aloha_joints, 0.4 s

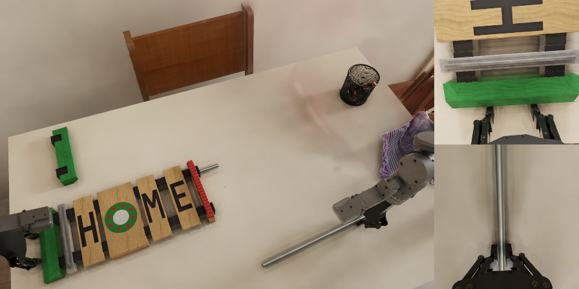R joints 81 89 -114 -104 5 5 56, 268 -400 12, -1 17 -99, 100 9 0, 11. L joints -78 60 102 -72 -20 8 -63, 456 353 18, 4 -25 -97, -100 -3 -3, 55. Camera 121 20 811, 50 -18 -85, -33 -94 0
[-1.362, 1.042, 1.772, -1.260, -0.351, 0.141, -1.096, 0.76, 1.416, 1.559, -1.987, -1.821, 0.092, 0.090, 0.978, 0.15]

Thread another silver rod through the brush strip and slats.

[-1.362, 1.042, 1.772, -1.260, -0.351, 0.141, -1.096, 0.77, 1.429, 1.577, -1.974, -1.840, 0.088, 0.094, 1.007, 0.00]
